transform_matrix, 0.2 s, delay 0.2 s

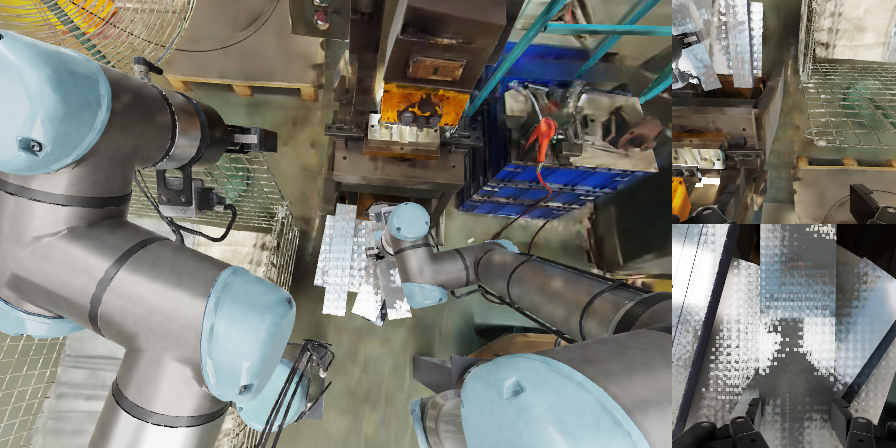R 323 1 61, 1 0 -100, 22 -98 0, 60. L 370 285 529, 50 -2 -86, 2 100 -2, 87. Camera 109 100 931, 33 6 -94, 8 -100 -4
right matrix: 0.975 0.221 0.007 0.323 0.221 -0.975 0.003 0.001 0.008 -0.001 -1.000 0.061; gripper: 0.060
left matrix: -0.864 0.020 0.504 0.370 0.009 1.000 -0.024 0.285 -0.504 -0.016 -0.863 0.529; gripper: 0.087

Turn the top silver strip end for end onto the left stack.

right matrix: 1.000 -0.017 0.004 0.326 -0.017 -0.998 0.059 0.118 0.003 -0.059 -0.998 0.053; gripper: 0.040
